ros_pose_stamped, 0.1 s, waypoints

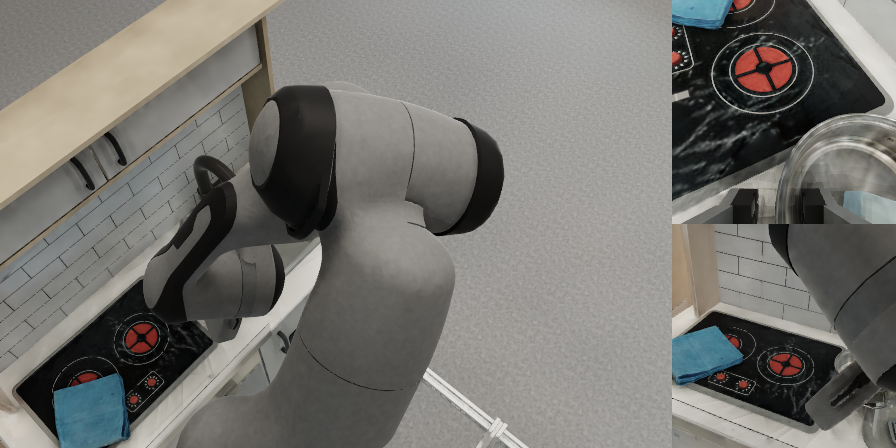R 376 -136 90, 21 35 -91, 91 -41 5, 23. Camera -82 38 1052, 34 -39 -86, -76 -65 0
pose: {position: {x: 0.3757, y: -0.1364, z: 0.0897}, orientation: {x: -0.819, y: -0.534, z: -0.189, w: 0.090}}
gripper: {position: 0.0234}

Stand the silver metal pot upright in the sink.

pose: {position: {x: 0.3748, y: -0.1376, z: 0.0909}, orientation: {x: -0.823, y: -0.529, z: -0.188, w: 0.090}}
gripper: {position: 0.0255}
